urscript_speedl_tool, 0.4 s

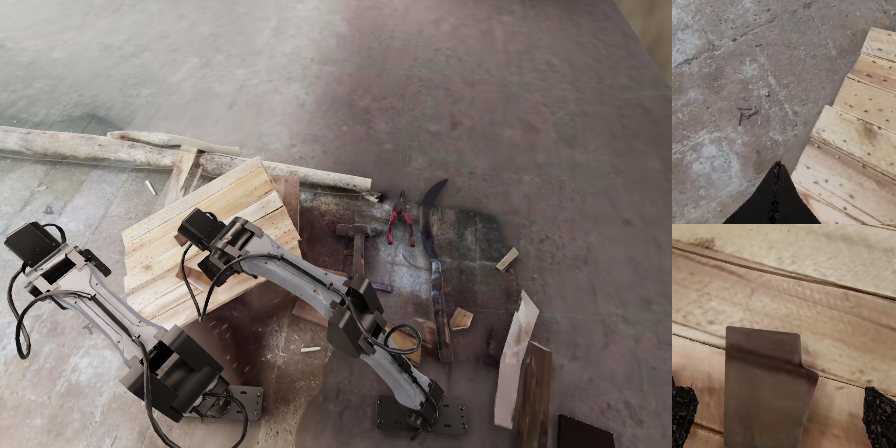R -220 802 441, -18 88 44, 73 -19 66, 91. L -508 746 349, -42 84 33, 62 0 78, 0. Camera 977, 2 83 55, 100 -2 0

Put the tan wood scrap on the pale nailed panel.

speedl(in_tool([-0.047, 0.072, -0.093, -0.05, -0.14, 0.41]), a=5) # right
rq_move(4) # right
speedl(in_tool([0.000, 0.000, 0.000, 0.00, 0.00, 0.00]), a=5) # left
rq_move(255) # left
